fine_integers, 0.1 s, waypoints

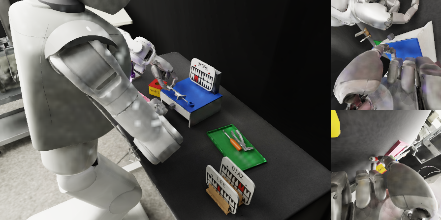R 310 94 14, 1 62 -78, -100 4 2, 16, tips -47 -81 194, -45 -105 194, -30 -74 98, -9 -79 96, 11 -86 85. L 398 65 132, -17 -58 -80, 95 11 -29, 16, tips -47 82 193, -47 108 195, -25 80 101, -5 81 94, 14 86 83. Camera -126 -782 819, 40 66 -63, 86 -52 0
30964,9394,1383,-17906,18832,6428,1578,-4733,-8120,19401,-4505,-10460,19389,-2997,-7401,9809,-895,-7941,9576,1097,-8623,8458,39830,6455,13204,17471,21485,-8598,1559,-4722,8201,19348,-4725,10770,19509,-2513,7979,10100,-459,8138,9367,1361,8611,8316

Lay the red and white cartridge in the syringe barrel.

30896,9669,1383,-17909,18797,6443,1583,-4734,-8119,19402,-4506,-10461,19390,-2997,-7402,9808,-900,-7949,9568,1097,-8623,8458,39818,6384,13225,17443,21486,-8623,0,-4741,8170,19364,-4727,10772,19510,-2514,7980,10099,-460,8138,9366,1360,8612,8315
